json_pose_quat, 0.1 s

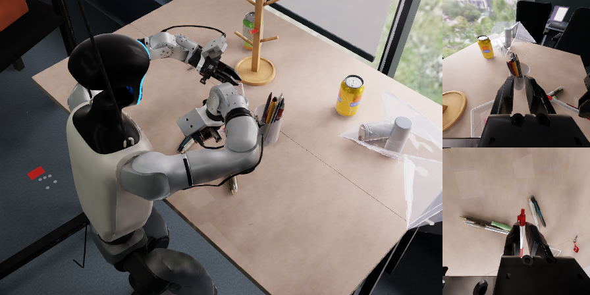R 235 19 103, -17 26 -95, 6 96 25, 9. L 377 77 174, 51 -79 -36, -83 -56 6, 17. Camera -222 -687 1069, 37 52 -77, 81 -58 0
{"right": {"position": [0.235, 0.019, 0.103], "rotation": [0.087, -0.021, -0.987, -0.131], "gripper": 0.009}, "left": {"position": [0.377, 0.077, 0.174], "rotation": [0.287, 0.735, -0.372, 0.490], "gripper": 0.017}}

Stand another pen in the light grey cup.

{"right": {"position": [0.244, 0.012, 0.120], "rotation": [0.105, -0.089, -0.976, -0.167], "gripper": 0.000}, "left": {"position": [0.361, 0.105, 0.171], "rotation": [0.276, 0.734, -0.394, 0.480], "gripper": 0.016}}
